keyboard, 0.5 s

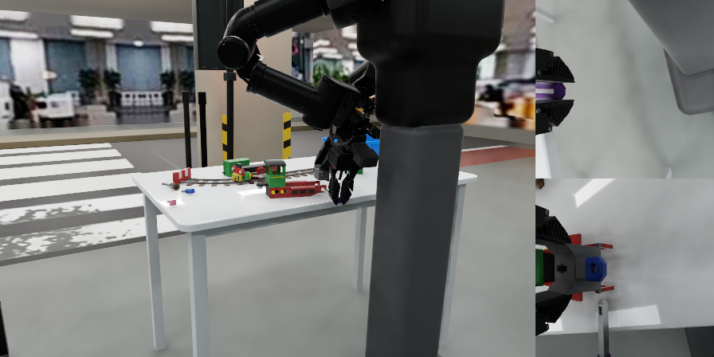R 176 256 1244, -48 87 -12, 22 -1 -97, 48. L 206 320 1089, -6 97 25, -97 0 -23, 18. Camera 344, 0 23 97, 100 0 0

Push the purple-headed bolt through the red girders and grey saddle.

R> a1 f11 s1 i6 j2 x45 L> x18
